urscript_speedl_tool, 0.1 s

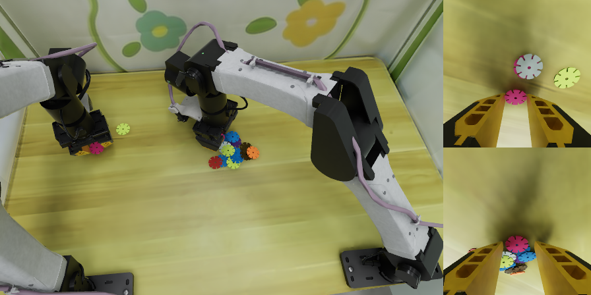R 20 607 334, 11 99 0, 42 -5 91, 45. L -267 602 296, 0 100 0, 91 0 42, 32. Camera 621, 4 90 44, 100 -5 0

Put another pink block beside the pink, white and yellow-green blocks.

speedl(in_tool([0.000, 0.000, 0.000, 0.00, 0.00, 0.00]), a=5) # right
rq_move(129) # right
speedl(in_tool([0.001, 0.002, -0.003, 0.00, 0.00, 0.00]), a=5) # left
rq_move(185) # left
